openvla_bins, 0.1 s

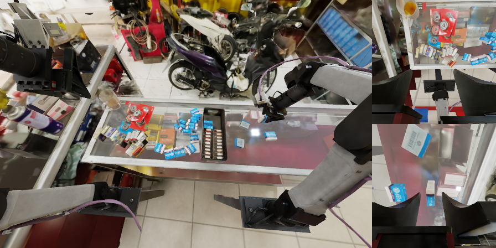R 390 -34 585, -35 46 81, 0 -87 49, 45. L -328 -90 342, 7 1 100, 100 5 -7, 87. Camera 550, -2 -48 -88

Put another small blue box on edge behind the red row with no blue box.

128 128 128 129 129 128 0 128 128 128 128 128 128 255
